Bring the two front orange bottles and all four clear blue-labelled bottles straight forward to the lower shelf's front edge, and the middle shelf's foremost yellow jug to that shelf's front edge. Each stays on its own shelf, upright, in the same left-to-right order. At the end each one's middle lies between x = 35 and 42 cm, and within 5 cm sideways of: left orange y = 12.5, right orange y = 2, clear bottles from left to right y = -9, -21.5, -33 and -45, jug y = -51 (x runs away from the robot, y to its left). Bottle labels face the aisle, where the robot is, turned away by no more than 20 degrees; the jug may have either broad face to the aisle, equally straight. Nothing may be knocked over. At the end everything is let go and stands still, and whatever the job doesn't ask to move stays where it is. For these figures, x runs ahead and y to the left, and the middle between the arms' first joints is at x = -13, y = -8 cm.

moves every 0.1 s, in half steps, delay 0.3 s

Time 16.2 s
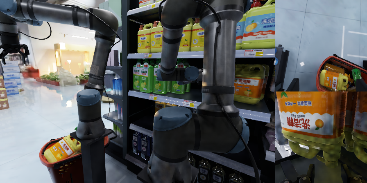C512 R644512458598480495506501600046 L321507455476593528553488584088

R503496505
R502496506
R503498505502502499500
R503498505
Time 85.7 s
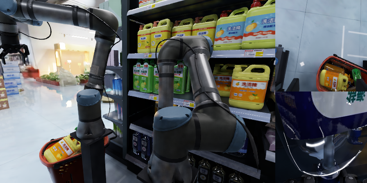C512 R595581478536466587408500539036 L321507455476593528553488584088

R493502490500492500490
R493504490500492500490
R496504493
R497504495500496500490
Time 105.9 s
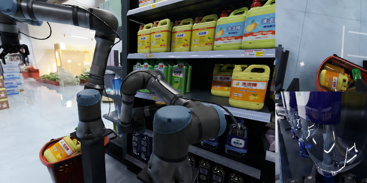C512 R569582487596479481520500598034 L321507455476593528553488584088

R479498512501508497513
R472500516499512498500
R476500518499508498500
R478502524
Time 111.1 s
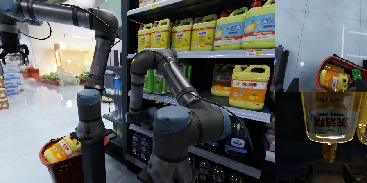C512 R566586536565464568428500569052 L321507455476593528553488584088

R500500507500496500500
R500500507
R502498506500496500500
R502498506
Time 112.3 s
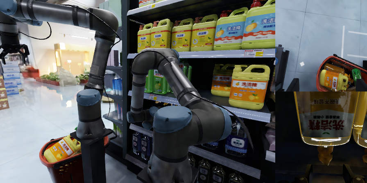C512 R567587538561465571425501566052 L321507455476593528553488584088

R508500509502498499500
R517500518
R524500525502494499500
R523502523502494499500
R524502522502494499500
R518502517
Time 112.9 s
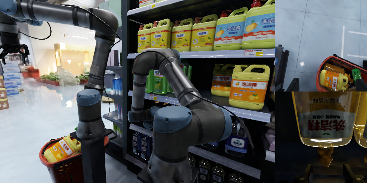C512 R569586540560464571424500565052 L321507455476593528553488584088

R516502516
R513504516
R514504517
R513504516502498499500
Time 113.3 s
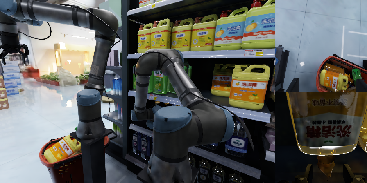C512 R572586544558463572422500563052 L321507455476593528553488584088

R513502516
R512504514
R511504512
R509504511
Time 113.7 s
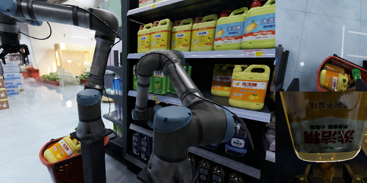C512 R575586547558462572422500562052 L321507455476593528553488584088

R509504511
R508504509
R507504507
R506502506
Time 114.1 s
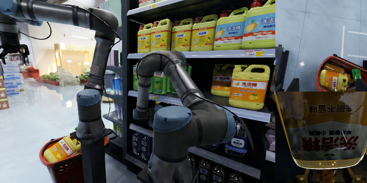C512 R576586549558462572422500562052 L321507455476593528553488584088

R504502507
R504504507
R506504506
R506504506
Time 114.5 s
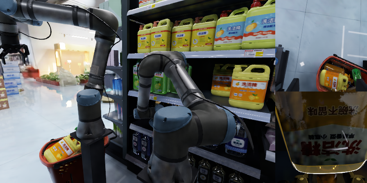C512 R577586550558462572422500562052 L321507455476593528553488584088

R506504506
R503504505
R505504504
R503502505
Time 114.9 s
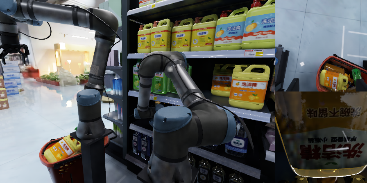C512 R578586551558462572422500562052 L321507455476593528553488584088

R502502503499500498460
R501504502499500498460
R502504499499500498460
R502506499500500500464
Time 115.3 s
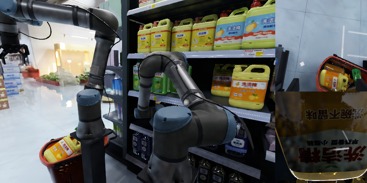C512 R579586552557462573422500562052 L321507455476593528553488584088

R502506499500500500464
R500504500500500500464
R500504500
R500504500
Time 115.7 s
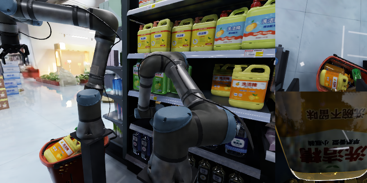C512 R579586551557462572422500562036 L321507455476593528553488584088

R500504500
R500504500
R500500500
R500494500
R500494500
R500496500
R501496502
R501496502
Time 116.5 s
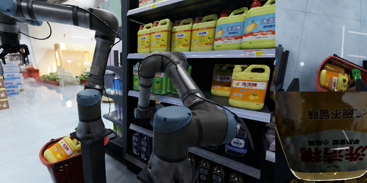C512 R579586551557462573422500562036 L321507455476593528553488584088

R500496500
R500496500
R500496500
R500496500
R493496490
R488498479
R482500473500502500490
R482500473
R481500475
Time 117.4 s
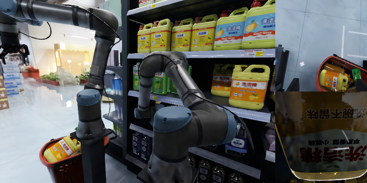C512 R578585549557462572422500562036 L321507455476593528553488584088

R481502472500502500490
R479500473500504500490
R479500473500506500490
R478500474500506500490
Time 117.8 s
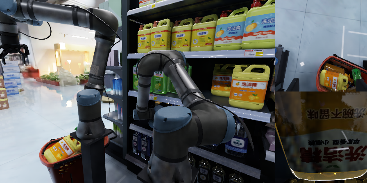C512 R575586545558462572422500563036 L321507455476593528553488584088

R478500474500506500490
R478500474498506501490
R479500476500506500490
R478500478500506500490
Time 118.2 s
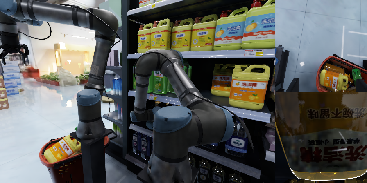C512 R571586539561462569425500567036 L321507455476593528553488584088

R478500478
R476504475498506501490
R478502474500506500490
R476500475500508500490
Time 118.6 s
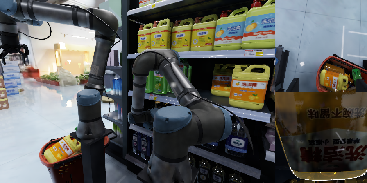C512 R568585535564462567428500569036 L321507455476593528553488584088

R477500477
R477504477498506501490
R479504476
R479502476
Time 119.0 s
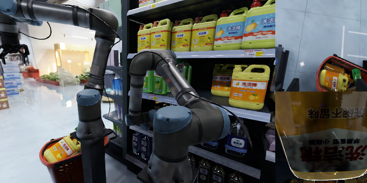C512 R564585530567462564431500572036 L321507455476593528553488584088

R478504474499502498490
R476502475
R476504475
R481504479500502500490
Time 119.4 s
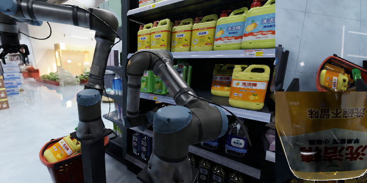C512 R561585526568462563432500574036 L321507455476593528553488584088

R481504479
R480504477500498500490
R478504474
R478502474500494500490
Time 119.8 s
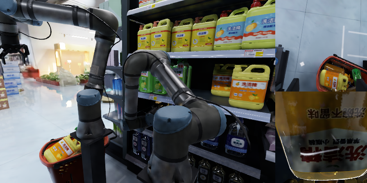C512 R557585522569462561434500575036 L321507455476593528553488584088

R477500477
R478502478500494500490
R481500482500492500490
R482502481499490498490
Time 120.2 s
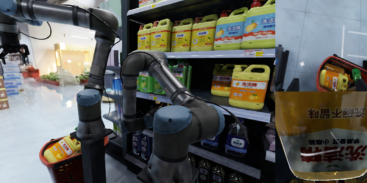C512 R554586517568462563432500573036 L321507455476593528553488584088

R483498482499492498490
R484500484500494500490
R487500487500494500490
R488500489500494500490
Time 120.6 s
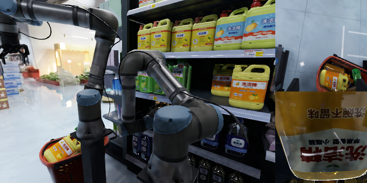C512 R551586513564462567428501570036 L321507455476593528553488584088

R490498492
R488500493500496500490
R490500492500494500490
R489500491500492500490
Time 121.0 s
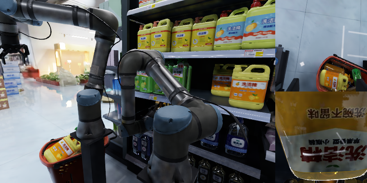C512 R549586512562462568426501568036 L321507455476593528553488584088

R490500492500494500490
R489500495500494500490
R491500494
R493502493500496500490
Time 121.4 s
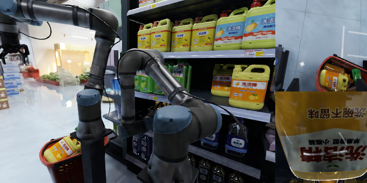C512 R548586510560462570424501565036 L321507455476593528553488584088

R492502496500496500490
R494502494
R492502496500496500490
R494502494
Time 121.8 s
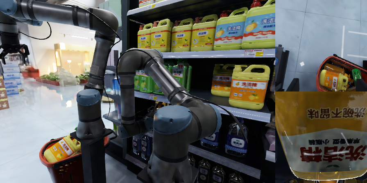C512 R547586509559462572423500563036 L321507455476593528553488584088

R495502496500496500490
R495502496
R493502497499496498490
R493502497
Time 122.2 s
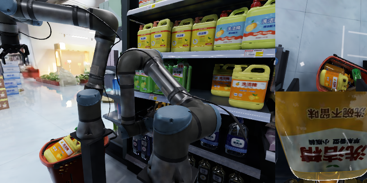C512 R546586508558462572422500562036 L321507455476593528553488584088

R494502494500496500490
R494502494
R494504494500496500490
R495504496
